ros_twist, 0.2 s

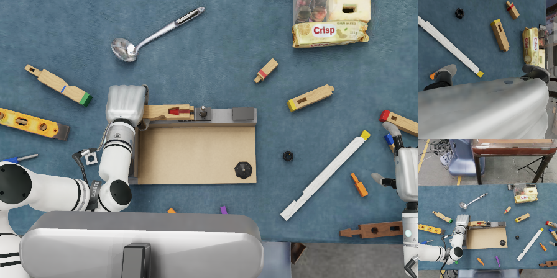R 345 -417 187, 48 34 -81, 87 -7 49, 106, tips 1 72 142, -5 164 144, -17 78 93, -35 75 87, -51 83 81. L 452 111 98, 1 -34 -94, 100 4 -1, 31, tips -1 89 121, 19 118 150, 18 80 75, 34 84 73, 51 87 68. Camera 226 -42 1136, 15 0 -99, 0 -100 0

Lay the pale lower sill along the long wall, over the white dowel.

right_twist: {linear: {x: 0.000, y: 0.000, z: 0.000}, angular: {x: 0.00, y: 0.00, z: 0.00}}
right_gripper: {position: 0.106}
right_thumb: {thumb_x: 0.000, thumb_y: 0.000, thumb_z: 0.000}
right_index: {index_x: 0.000, index_y: 0.000, index_z: 0.000}
right_middle: {middle_x: 0.000, middle_y: 0.000, middle_z: 0.000}
right_ring: {ring_x: 0.000, ring_y: 0.000, ring_z: 0.000}
right_little: {little_x: 0.000, little_y: 0.000, little_z: 0.000}
left_twist: {linear: {x: 0.000, y: 0.000, z: 0.000}, angular: {x: 0.00, y: -0.01, z: -0.01}}
left_gripper: {position: 0.030}
left_thumb: {thumb_x: 0.000, thumb_y: 0.000, thumb_z: 0.000}
left_index: {index_x: 0.000, index_y: 0.000, index_z: 0.000}
left_middle: {middle_x: 0.000, middle_y: 0.000, middle_z: 0.000}
left_ring: {ring_x: 0.000, ring_y: 0.000, ring_z: 0.000}
left_little: {little_x: 0.000, little_y: 0.000, little_z: 0.000}
